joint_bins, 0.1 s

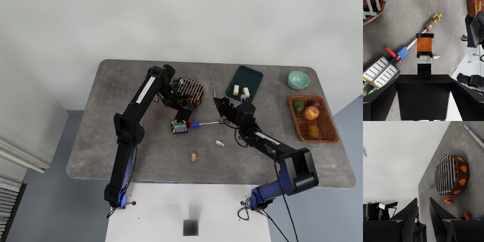R joints 16 86 44 32 -21 75, 426 -122 197, 80 56 -24, -8 -29 -95, 18. L joints -23 134 138 -85 41 2, 392 17 174, -18 -63 -76, -40 -66 64, 76. Camera -126 47 979, 49 -1 -87, 1 -100 2

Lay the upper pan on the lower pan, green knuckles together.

129 128 128 127 128 128 54 126 129 128 127 119 138 102
